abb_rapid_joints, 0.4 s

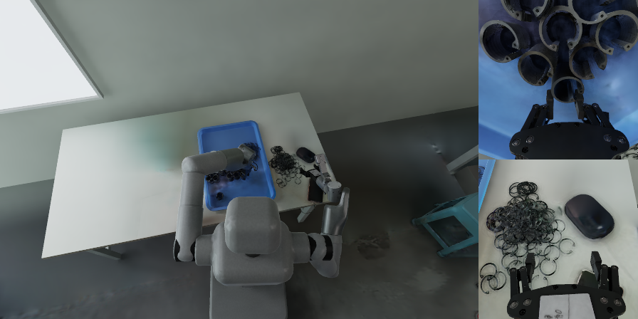R joints -8 23 20 -115 4 54 37, 459 -333 111, 78 21 -59, 25 -97 -1, 70. L joints -99 -3 136 -65 139 -11 54, 455 6 31, 0 1 -100, 78 -63 -1, 26. Camera -148 35 1336, 48 0 -88, -1 -100 -1
T_ROB_R: MoveAbsJ [-8.3,22.8,19.8,-115.0,4.1,54.3,37.0], vmax, fine, tool0;
T_ROB_R: g_MoveTo 69.8;
T_ROB_L: MoveAbsJ [-99.4,-2.6,135.5,-64.9,139.1,-10.6,53.9], vmax, fine, tool0;
T_ROB_L: g_MoveTo 26.2;

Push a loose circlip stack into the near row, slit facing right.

T_ROB_L: MoveAbsJ [-104.0,-1.5,133.0,-69.4,135.7,-16.3,54.8], vmax, fine, tool0;
T_ROB_L: g_MoveTo 25.5;
